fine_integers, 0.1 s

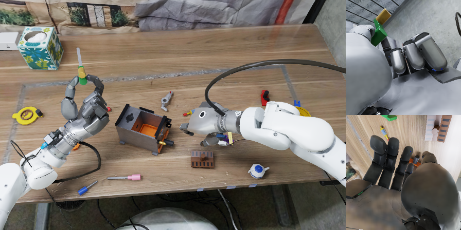R 420 -110 137, -15 28 -95, 75 65 8, 30, tips -72 143 235, -73 183 232, -92 134 186, -105 129 162, -107 127 139. L 498 180 331, 14 -12 98, 23 -96 -15, 16, tips -68 148 217, -68 175 218, -36 153 135, -15 153 131, 1 157 123. Camera 23 -17 876, 55 -3 -84, -5 -100 0
42038,-10962,13691,-11744,-26212,-2883,3007,-7225,14280,23530,-7346,18344,23249,-9181,13395,18581,-10507,12930,16247,-10730,12734,13895,49777,17997,33117,-1903,1941,-28863,1573,-6835,14774,21729,-6758,17536,21774,-3559,15305,13500,-1510,15350,13066,121,15728,12311

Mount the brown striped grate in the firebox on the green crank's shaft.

41084,-12243,11212,-11810,-25763,-2412,3295,-7230,14297,23524,-7349,18332,23244,-9181,13395,18582,-10504,12928,16242,-10731,12734,13895,49799,18020,33091,-1899,1943,-28868,0,-6832,14773,21730,-6754,17527,21771,-3560,15307,13494,-1510,15350,13066,121,15723,12316
